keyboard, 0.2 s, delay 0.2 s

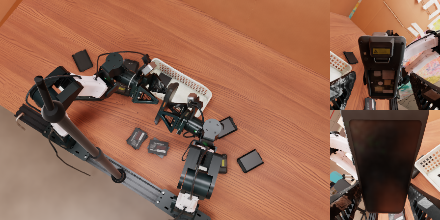R 6 1211 360, -86 0 51, 36 71 61, 70. L -14 1184 400, 86 -1 -50, -36 -70 -61, 93. Camera 1394, 0 96 28, 100 0 0

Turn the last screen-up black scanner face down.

R> x21 L> d10 r5 s2 i1 l1
